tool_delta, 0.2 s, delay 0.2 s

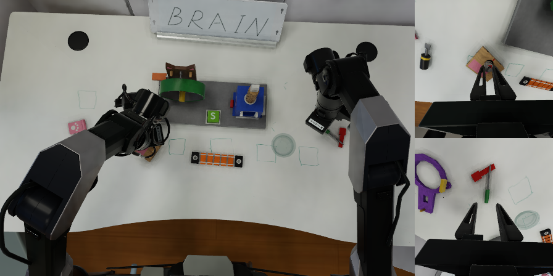R 298 904 196, 20 97 -16, -64 1 -77, 44. L -159 904 153, -4 99 14, 98 2 18, 19. Camera 951, 0 99 17, 100 0 0

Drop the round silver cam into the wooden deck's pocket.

R500500500500500500501 L498503505499498500481
